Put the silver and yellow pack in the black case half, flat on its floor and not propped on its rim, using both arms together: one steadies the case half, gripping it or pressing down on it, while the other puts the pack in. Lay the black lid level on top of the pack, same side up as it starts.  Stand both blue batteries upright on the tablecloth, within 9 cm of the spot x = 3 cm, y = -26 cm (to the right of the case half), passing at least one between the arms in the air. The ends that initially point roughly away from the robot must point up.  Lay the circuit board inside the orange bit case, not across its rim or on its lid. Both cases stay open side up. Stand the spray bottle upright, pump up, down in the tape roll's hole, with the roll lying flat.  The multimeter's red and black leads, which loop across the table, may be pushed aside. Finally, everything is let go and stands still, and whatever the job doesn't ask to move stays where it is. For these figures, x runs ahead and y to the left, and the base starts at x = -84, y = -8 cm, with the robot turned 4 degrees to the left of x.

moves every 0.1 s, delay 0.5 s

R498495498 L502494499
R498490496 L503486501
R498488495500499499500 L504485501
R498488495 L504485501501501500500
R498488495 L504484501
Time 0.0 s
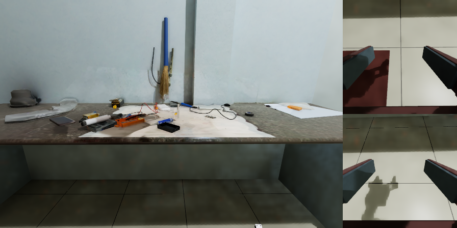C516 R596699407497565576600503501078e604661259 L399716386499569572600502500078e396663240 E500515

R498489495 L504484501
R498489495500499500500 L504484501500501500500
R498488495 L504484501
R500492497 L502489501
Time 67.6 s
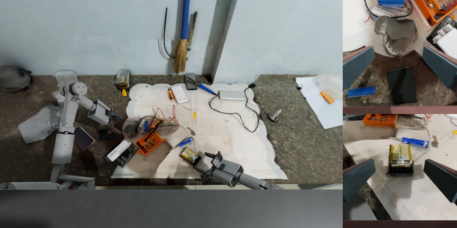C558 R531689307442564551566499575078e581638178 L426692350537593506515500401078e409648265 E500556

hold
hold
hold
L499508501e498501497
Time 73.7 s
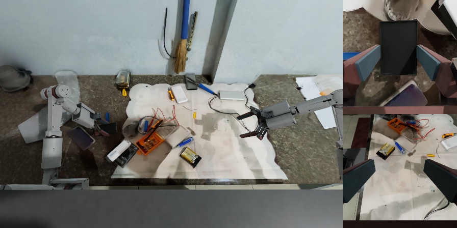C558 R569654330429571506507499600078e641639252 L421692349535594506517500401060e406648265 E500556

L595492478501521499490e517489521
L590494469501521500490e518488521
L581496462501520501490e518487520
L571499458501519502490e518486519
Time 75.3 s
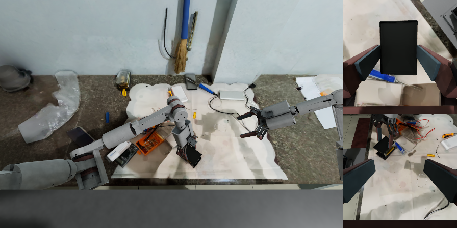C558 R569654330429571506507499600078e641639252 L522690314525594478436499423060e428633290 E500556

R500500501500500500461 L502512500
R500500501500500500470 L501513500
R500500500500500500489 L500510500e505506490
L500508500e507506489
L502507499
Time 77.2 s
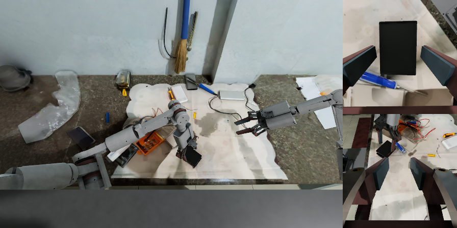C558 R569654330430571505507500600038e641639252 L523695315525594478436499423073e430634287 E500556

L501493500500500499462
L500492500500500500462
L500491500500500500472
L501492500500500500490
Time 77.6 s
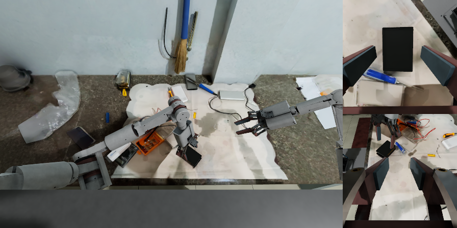C558 R569654330430571505507500600038e641639252 L523689315525594478436499423073e430633288 E500556

L501493500
L500494501
L500494501
L500495500
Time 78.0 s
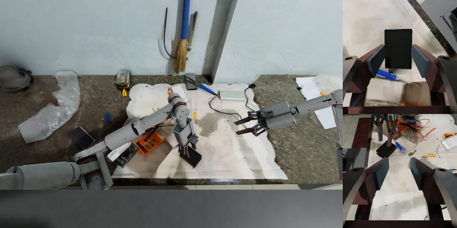C558 R569654330430571505507500600038e641639252 L523686315526594478436499423035e431633288 E500556

L500495500
L500496500
L501496500
L500495500
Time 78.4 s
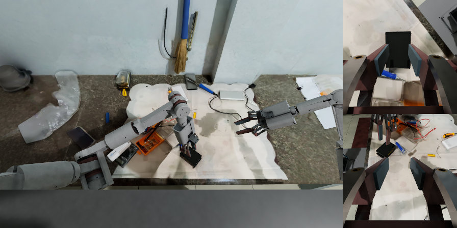C558 R569654330430571505507500600038e641639252 L523684315525594478436499423035e432633288 E500556

L500495501
L500496500
L500496500e497497505
L500496500e497496506
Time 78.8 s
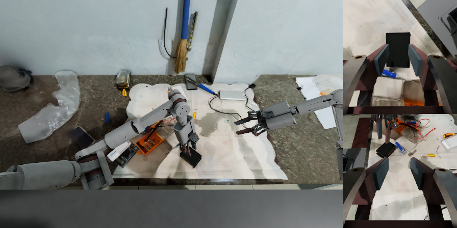C558 R569654330430571505507500600038e641639252 L523682315525594478436499423035e432632288 E500556

L500496501
L500496501
L500497500
hold
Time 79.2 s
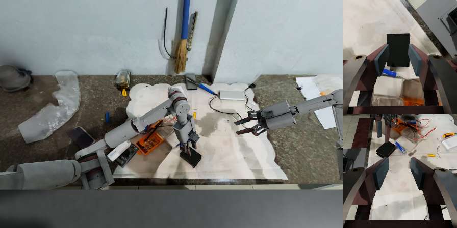C558 R569654330430571505507500600038e641639252 L524680314526594477436499423035e432632289 E500556

hold
hold
hold
L498499505500498500500e499500500
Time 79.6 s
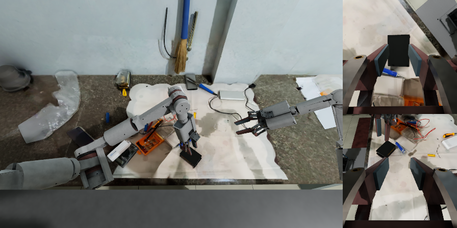C558 R569654330430571505507500600038e641639252 L524679315526594478436499423035e432631290 E500556

L493498519500491501500e498500500
L485496537501482502500e497500500
L475495553501473503500e496501500
L463495564500466504500e495501499
L450496570499460504500e495501499
L436497571498455504500e494502498
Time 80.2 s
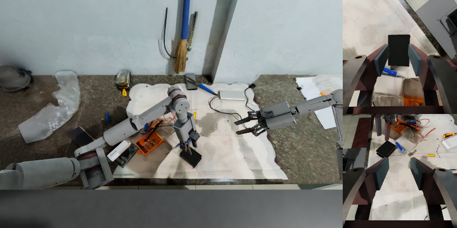C558 R569654330430571505507500600038e641639252 L523678318527594479441499419035e431631290 E500556

L422500566497452504500e494502498
L411503558496449505500e494502497
L403507546494447505500e495502498
L400510532494448505500e495502497
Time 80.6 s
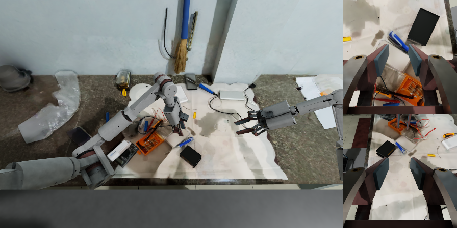C558 R569654330430571505507500600038e641639252 L507676345528596494489497401035e430631290 E500556

L400512517493450505500e496502497
L406513503493453504500e497502497
L415514493493457504500e498502496
L428513486494464504500e498501497
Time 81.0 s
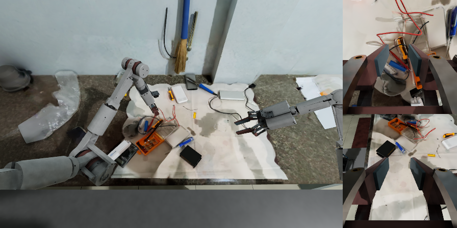C558 R569654330430571505507500600038e641639252 L468677371519598507564493423035e427632289 E500556

L444510484495471504500e499501497
L460509485495478503500e499500499
L478505491497488501500e499500500
L492501497499496500500e500500499
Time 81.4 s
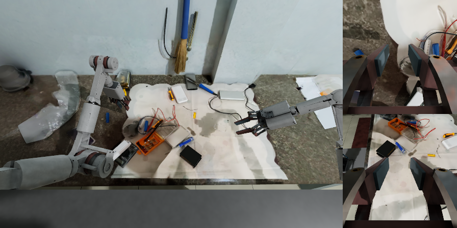C558 R569654330430571505507500600038e641639252 L427683373506600505599495487035e426633288 E500556

hold
hold
hold
hold
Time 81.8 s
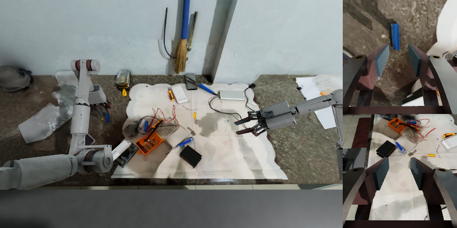C558 R569654330430571505507500600038e641639252 L408687367501600500598499520035e426634287 E500556

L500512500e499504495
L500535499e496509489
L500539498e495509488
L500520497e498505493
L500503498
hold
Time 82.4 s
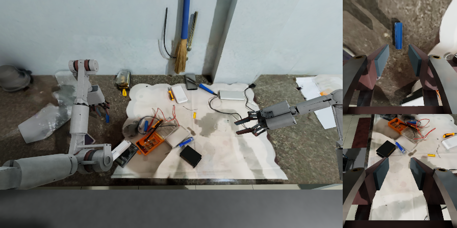C558 R569654330430571505507500600038e641639252 L408687368500600500598500521035e425634286 E500556

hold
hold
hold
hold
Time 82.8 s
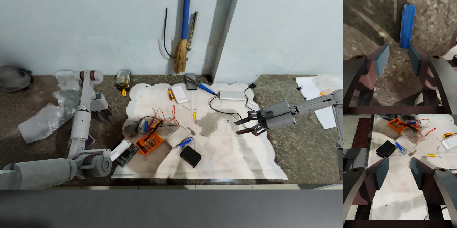C558 R569654330430571505507500600038e641639252 L408699366500600499598500521035e424636284 E500556

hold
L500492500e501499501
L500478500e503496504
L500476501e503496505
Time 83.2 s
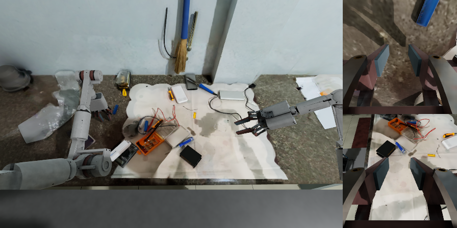C558 R569654330430571505507500600038e641639252 L408699367500600499598500521035e424636284 E500556

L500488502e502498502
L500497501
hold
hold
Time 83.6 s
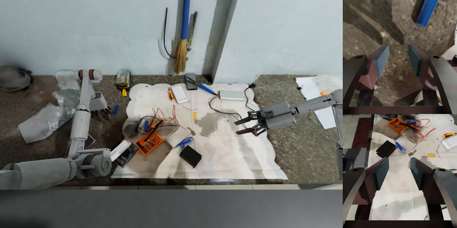C558 R569654330430571505507500600038e641639252 L407694366500600499598500522035e424636285 E500556

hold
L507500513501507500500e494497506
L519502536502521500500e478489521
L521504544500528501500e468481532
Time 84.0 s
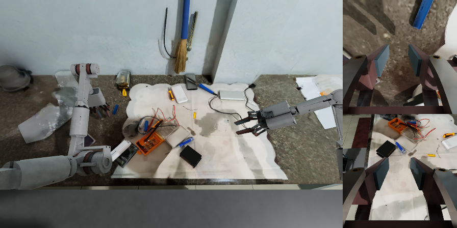C558 R569654330430571505507500600038e641639252 L407691367500600500598500521035e423634288 E500556

L510504529499521502500e473482526
L501501511500508501500e488492511
L499500502
hold
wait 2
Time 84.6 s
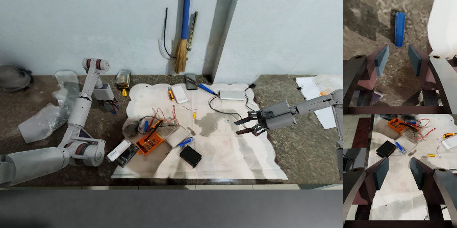C558 R569654330430571505507500600038e641639252 L416692382500600500599500488035e416630294 E500556

L500506499e500500499
L501519497e499504496
L501521496e499504495
L500510496e500502498
L500502499
hold
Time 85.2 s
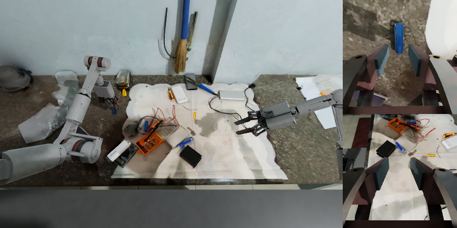C558 R569654330430571505507500600038e641639252 L415693382500600501599500488035e414629296 E500556

hold
hold
L500503501
L499506502
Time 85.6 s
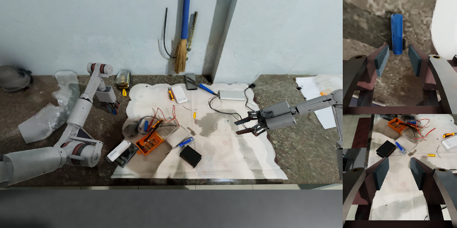C558 R569654330430571505507500600038e641639252 L415699380500600500599500487035e414630294 E500556

L499506502
L499506503
L500504502499499500466e492498503
L500500500499499500466e493499502
L498499500500500500478
L500500500500500500485
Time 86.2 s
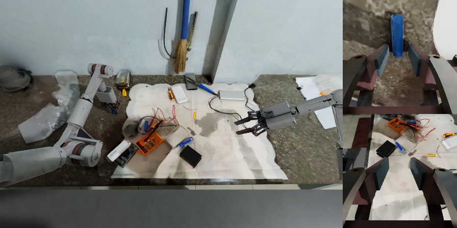C558 R569654330430571505507500600038e641639252 L415701381500600500599500487035e413630295 E500556

L500500500500500500485
L500500500500500500485
L500494500
L500488500
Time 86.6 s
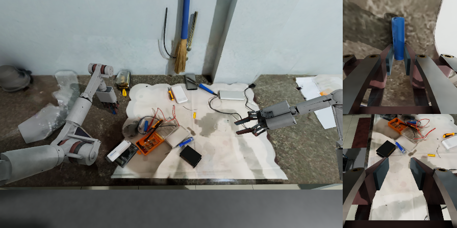C558 R569654330430571505507500600038e641639252 L415702382500600499599500489016e412629296 E500556

L500486500
L500486500
L500486501e492499502
L500486501e491499502
L498486500
L500486500
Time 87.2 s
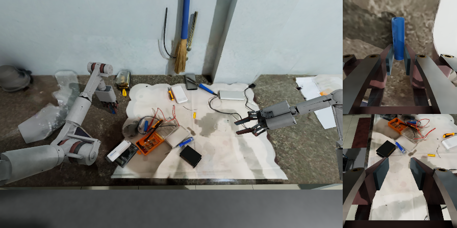C558 R569654330430571505507500600038e641639252 L415699381500600499599500489016e411629296 E500556

L500492501
L500498501
hold
hold
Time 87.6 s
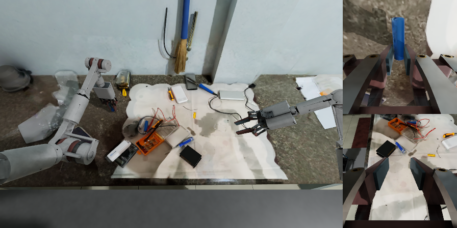C558 R569654330430571505507500600038e641639252 L415693381500600499599500488016e410628297 E500556

L515497503502505499490e502501499
L554488508506517495490e507502498
L599477507510531490490e513502498
L629470495512539486490e517503497
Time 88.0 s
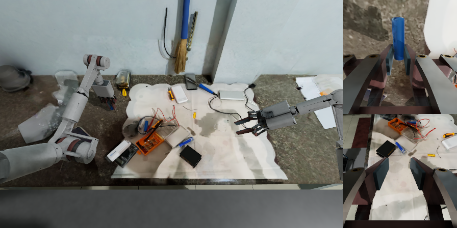C558 R569654330430571505507500600038e641639252 L415690382500600499599500488016e411628297 E500556

L635467477512541486490e517503496
L615470466510535488490e515502496
L573480471506522492490e510502497
L526492487502508497490e504500499
L504499498
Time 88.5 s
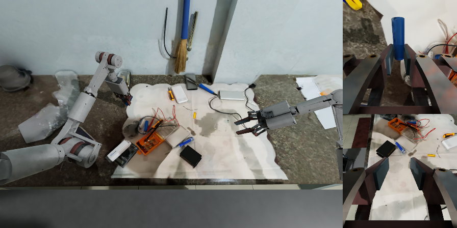C558 R569654330430571505507500600038e641639252 L453681384516598510585491449016e414628297 E500556

hold
hold
hold
L516503493501505498490e504502497
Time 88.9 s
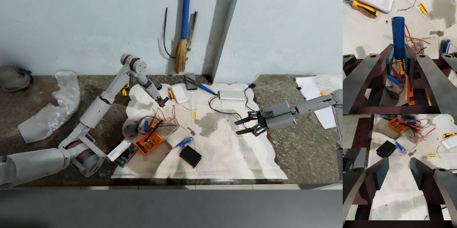C558 R569654330430571505507500600038e641639252 L488672374533594510560488421016e419629296 E500556

L556508472504518492490e513509487
L600510445508530486490e524515475
L624504423511535481490e531518467
L624492412512535478490e531516465
L602484419510528479490e527512469
L562486446506516486490e517507480
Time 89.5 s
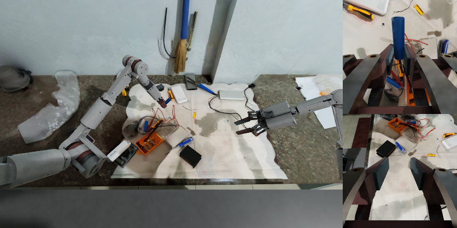C558 R569654330430571505507500600038e641639252 L498674369539592509549488414016e422631292 E500556

L522494478501505495490e507502492
L503499496
hold
hold
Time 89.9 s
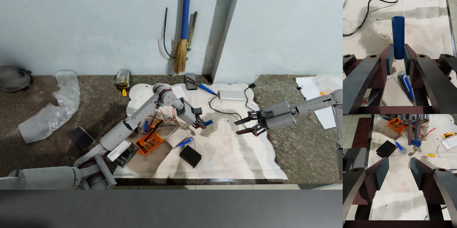C558 R569654330430571505507500600038e641639252 L549672335567574497498498400016e432637282 E500556

hold
R490511500e489506498
R472531499e470517492
R468533497e466518490
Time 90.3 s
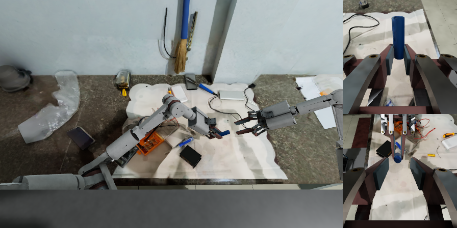C558 R569654330430571505507500600038e638641251 L555670329570571494493499400016e436638277 E500556

R482515496e482509495
R496503498
hold
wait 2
R500500500500500500495
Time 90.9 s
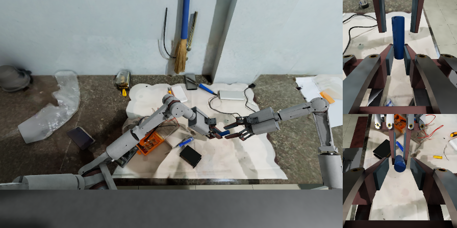C558 R558664329429571504506500600038e631645249 L555670330570571494493499400016e436638277 E500556

R500500500500500500495
R500500500500500500490
R500499500500500500490
R500499500500500500490
R500500500500500500490
R500500500500500500490
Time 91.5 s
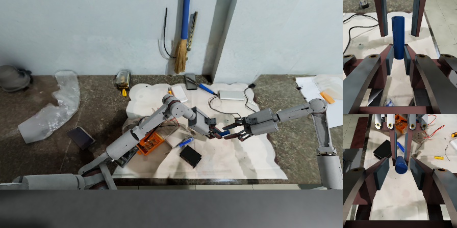C558 R558664329429570505506499600034e630645248 L555670329570571494493499400016e436638277 E500556

R500500500500500500491
R500500500500500500492
R500500500500500500495
R500499500500500500495
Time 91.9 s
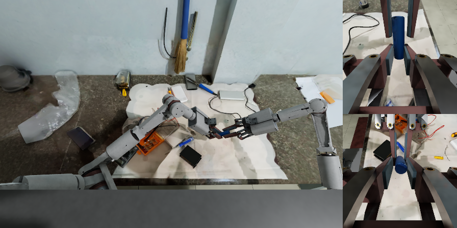C558 R558664329429570505506499600020e630645248 L555670329570571494493499400016e436638277 E500556

R500499500500500500505
R500500501
hold
hold
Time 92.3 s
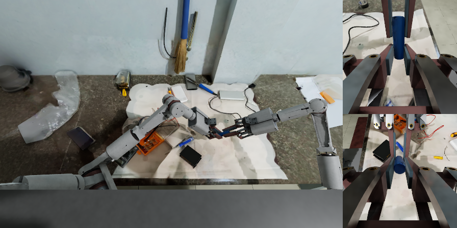C558 R558664329429570505506499600017e630645248 L555670329570571494493499400016e436638277 E500556

L500499500500500500520
L500499500500500500520
L500500500500500500517
hold
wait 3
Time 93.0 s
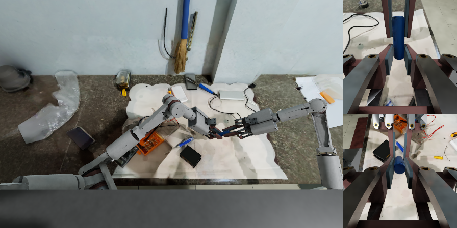C558 R558664329429570505506499600017e630645248 L555670329570571494493499400031e436638277 E500556

L496496501
L492492501
L491490501e480496517
L490490501e476495521
L487491502
L489491502
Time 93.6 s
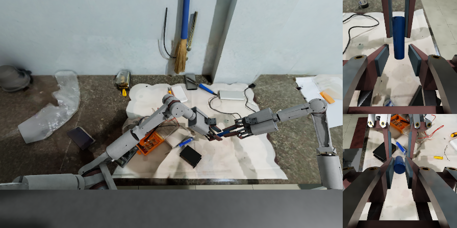C558 R558664329429570505506499600017e630645248 L555669330571571495493499400034e434638279 E500556

L490491501
L493492501e487495512
L497496501e490495511
L498500501
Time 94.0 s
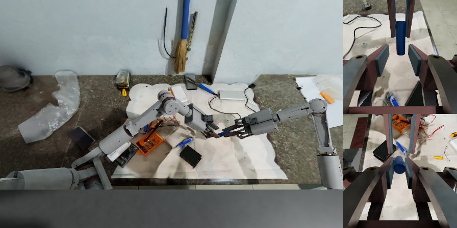C558 R558664329429570505506499600017e630645248 L550665331571571495494499400034e428637283 E500556

hold
hold
R503507496499499495500e503498503
R515525486496496483500e510494509
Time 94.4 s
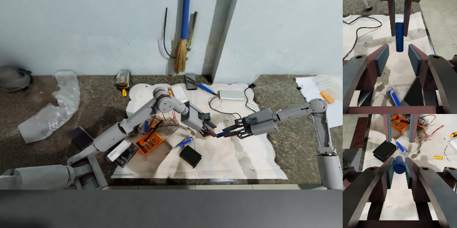C558 R558664329429570505506499600017e631645248 L547662331570571495494499400034e425636285 E500556

R535540478494495469500e519489516
R555542479496497460500e524485518
R567533483498499459500e525483517
R563519489500501465500e522484514
R542508496501501478500e514489509
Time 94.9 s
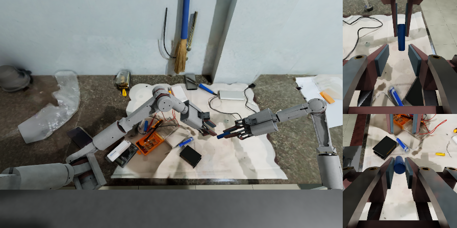C558 R562670326438578501504502600017e633643250 L547662331570571495494499400034e424636286 E500556

R516502499501500492500e506496503
R503500500
hold
hold
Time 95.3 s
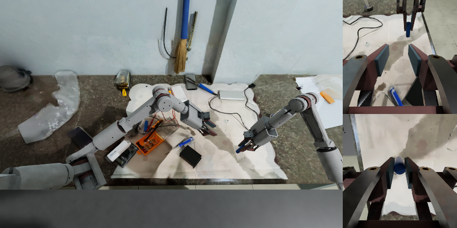C558 R588685319492600496505504600017e641638256 L547662331570571495494499400034e424636286 E500556

hold
R500505500e499501497
R501516500e498504492
R501519500e497504491
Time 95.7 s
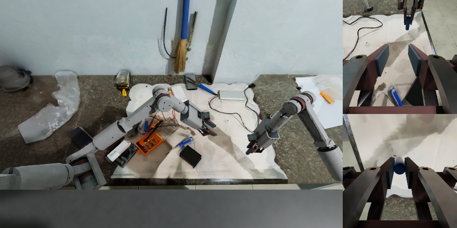C558 R592685318500600497505503600017e644637258 L547662331570571495494499400034e424636286 E500556

R500509499e498502496
hold
hold
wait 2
R500502500
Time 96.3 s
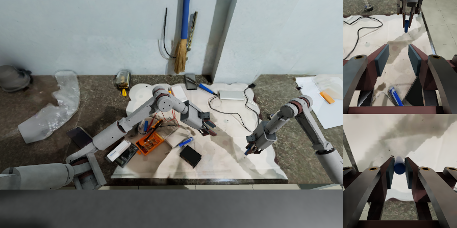C558 R593691319500600498506502600017e643638256 L547662331570571495494499400034e424636286 E500556

R500505500
R500505499
R500505499
R500503500500500500524
R500501500500500500524
R500500500500500500517
hold
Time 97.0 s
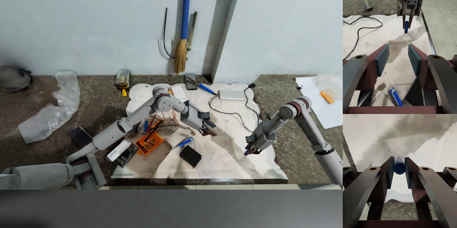C558 R593692319500600498506502600017e643638255 L547662331570571495494499400034e424636286 E500556

hold
hold
hold
R500494500
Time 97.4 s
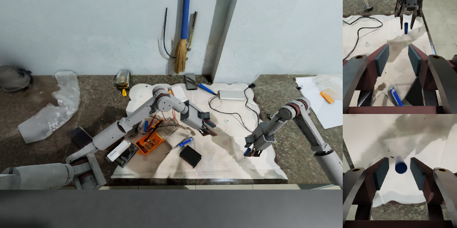C558 R593693319500600498506502600040e643638255 L547662331570571495494499400034e424636286 E500556

R500488500
R500486501
R500486501
R500486501
R500486501
R499488501
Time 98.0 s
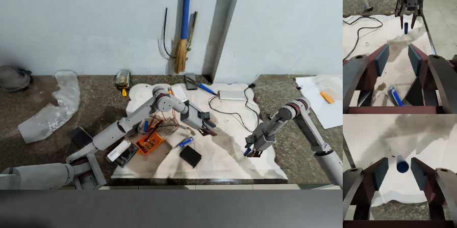C558 R593691318500600497506503600040e643638255 L547662331570571495494499400034e424636286 E500556

R499494501
R500498501
hold
hold
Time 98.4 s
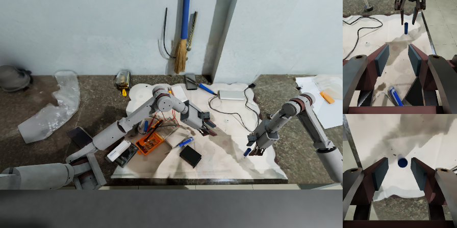C558 R593685318500600497506503600040e643637258 L547662331570571495494499400034e424636286 E500556

hold
R507498498499501502500e504499495
R525493494498501505500e515495481
R547486491499501508500e526490467
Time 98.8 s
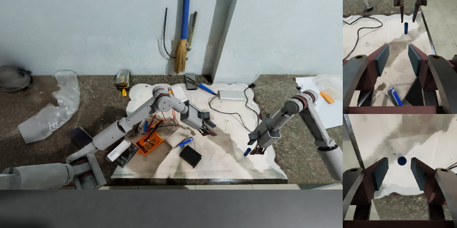C558 R593684319500600497506503600040e644636257 L547662331570571495494499400034e424636286 E500556

R562477490501502509500e533484458
R566471489503502508500e534480458
R559471491504501506500e529479465
R539479494503500503500e518485479
R516491498e507494492
R503499500
